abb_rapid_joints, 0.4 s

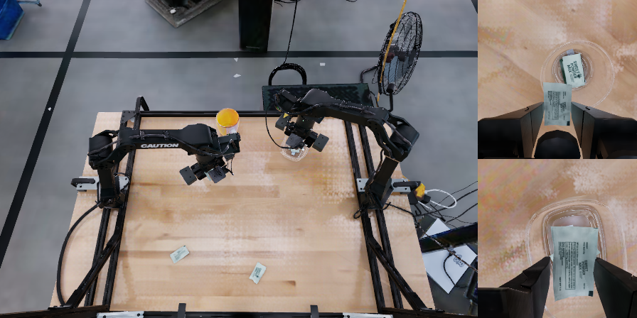R joints -36 103 78 -65 -1 -93, 196 -202 96, 0 0 -100, 56 83 0, 31. L joints 14 109 87 -68 0 68, 78 113 99, 0 0 -100, 57 -82 0, 31. Camera -295 4 1025, 41 1 -91, 1 -100 -1
T_ROB_R: MoveAbsJ [-36.5,102.7,77.9,-65.3,-0.6,-93.3], vmax, fine, tool0;
T_ROB_R: g_MoveTo 31.0;
T_ROB_L: MoveAbsJ [13.9,109.2,87.2,-68.3,-0.1,68.3], vmax, fine, tool0;
T_ROB_L: g_MoveTo 30.6;

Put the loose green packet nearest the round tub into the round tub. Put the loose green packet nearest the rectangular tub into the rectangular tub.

T_ROB_R: MoveAbsJ [-39.0,104.5,77.1,-62.6,-0.5,-96.1], vmax, fine, tool0;
T_ROB_R: g_MoveTo 26.9;
T_ROB_L: MoveAbsJ [16.5,111.7,88.0,-66.7,-0.5,70.9], vmax, fine, tool0;
T_ROB_L: g_MoveTo 25.8;
